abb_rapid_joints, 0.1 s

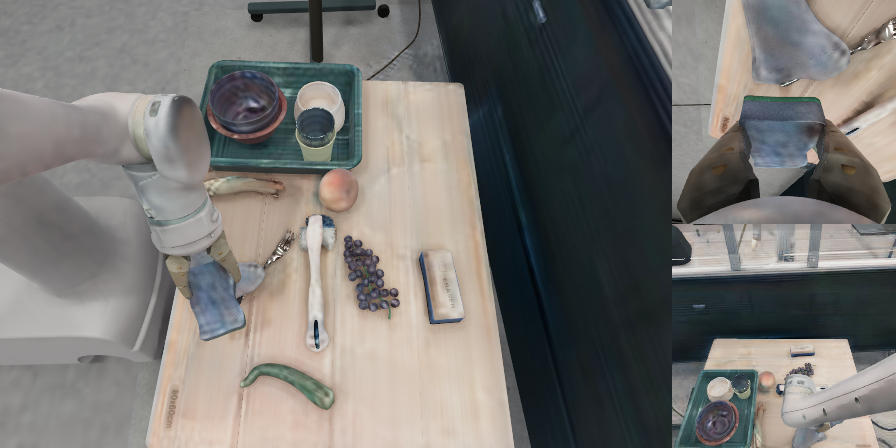R joints -5 29 54 126 -46 61 -29, 379 -154 117, 10 -35 -93, 93 36 -4, 74. Camera 566 -383 768, 2 45 -89, 100 -3 1
MoveAbsJ [-4.9,28.7,53.9,125.6,-46.0,61.1,-29.4], vmax, fine, tool0;
g_MoveTo 74.4;

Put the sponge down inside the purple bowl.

MoveAbsJ [3.4,28.5,53.3,116.9,-33.9,59.8,-38.3], vmax, fine, tool0;
g_MoveTo 68.1;
